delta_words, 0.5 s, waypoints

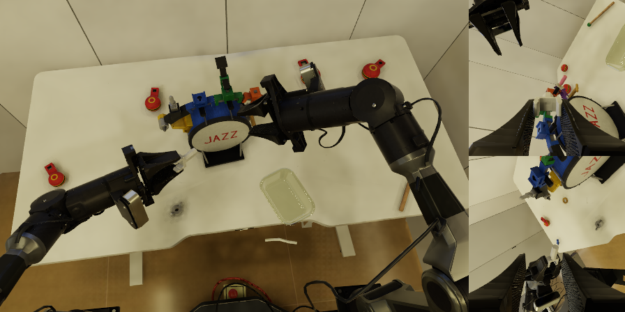R 27 528 321, -77 59 22, 45 76 -46, 38. L -118 601 270, 87 12 48, 6 94 -34, 26. Camera 868, 0 90 43, 100 1 0

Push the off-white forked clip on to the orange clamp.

R left 18 down 1 away 26 tipaway 4 ccw 4 tipleft 3 open 1 L left 10 up 20 near 1 tipaway 18 cw 2 tipleft 6 close 26
